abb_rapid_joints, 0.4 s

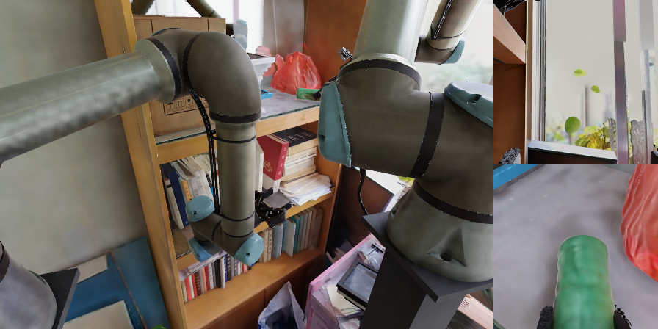R joints 51 -48 91 -127 -41 83, 718 -458 680, 43 63 -65, 82 -57 0, 41. L joints 34 -8 98 -100 104 -2, 449 -228 430, 34 -93 17, -94 -34 0, 87. Camera -234 60 967, 84 -21 -49, -24 -97 0
T_ROB_R: MoveAbsJ [50.5,-48.0,90.6,-126.9,-40.8,83.3], vmax, fine, tool0;
T_ROB_R: g_MoveTo 40.6;
T_ROB_L: MoveAbsJ [34.1,-7.9,97.6,-100.2,103.6,-1.7], vmax, fine, tool0;
T_ROB_L: g_MoveTo 87.4;

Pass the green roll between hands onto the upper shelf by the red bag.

T_ROB_R: MoveAbsJ [50.1,-48.8,90.3,-125.3,-40.9,82.7], vmax, fine, tool0;
T_ROB_R: g_MoveTo 87.5;
T_ROB_L: g_MoveTo 87.6;
